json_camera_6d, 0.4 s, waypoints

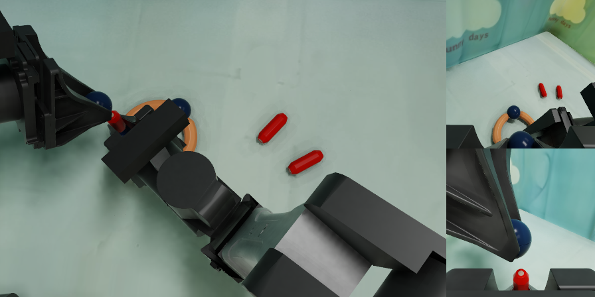R -138 -28 631, -70 -63 34, 71 -68 19, 14. L -149 -48 552, 80 -26 55, 56 65 -51, 31. Camera 649, 0 -28 -96
{"right": {"position": [-0.138, -0.028, 0.631], "rotation": [-0.110, -0.371, -0.922, 0.709, -0.679, 0.189], "gripper": 0.014}, "left": {"position": [-0.149, -0.048, 0.552], "rotation": [0.223, -0.714, -0.664, 0.561, 0.651, -0.511], "gripper": 0.031}}

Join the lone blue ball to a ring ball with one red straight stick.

{"right": {"position": [-0.138, -0.030, 0.627], "rotation": [-0.083, -0.348, -0.934, 0.709, -0.679, 0.190], "gripper": 0.000}, "left": {"position": [-0.142, -0.051, 0.566], "rotation": [0.222, -0.709, -0.669, 0.563, 0.654, -0.505], "gripper": 0.000}}
